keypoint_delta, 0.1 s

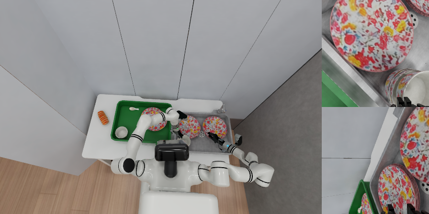R 382 1278 415, -58 45 68, 29 90 -34, 26. L 147 1312 412, 23 96 -18, 68 -29 -67, 4. Camera 1435, 0 89 46, 100 0 0

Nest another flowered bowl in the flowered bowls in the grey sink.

R500500500499496501501504498 L499518499497501502503499496
